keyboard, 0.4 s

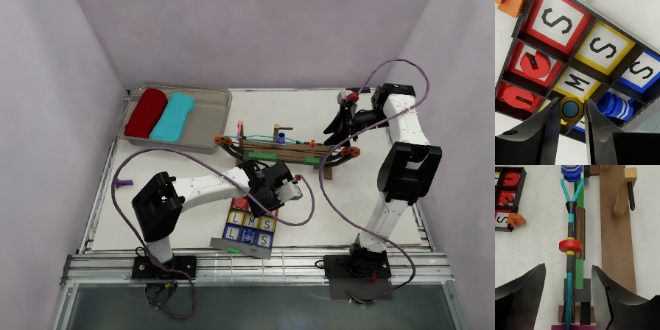R 243 733 535, -92 39 8, 13 9 99, 43. L 22 870 336, 22 97 8, 31 1 -95, 21. Camera 944, -2 86 51, 100 2 0

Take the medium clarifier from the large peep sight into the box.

L> a1 x10
